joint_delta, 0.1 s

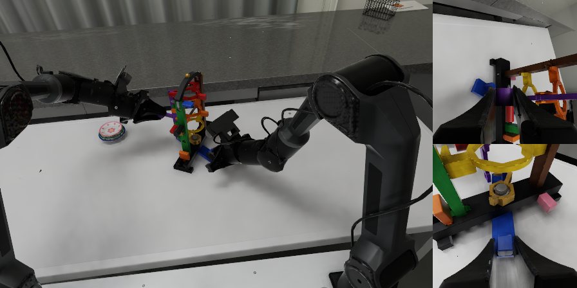R joints 25 111 -40 -25 -32 14, 366 -54 26, 59 51 -62, 66 -75 0, 16. L joints -5 122 -88 -73 58 47, 458 82 106, 27 -81 -53, -31 -59 74, 20. Camera -172 -31 582, 72 -4 -70, -9 -99 -4

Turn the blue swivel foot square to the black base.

R501503498502494497484 L500500500500500500480
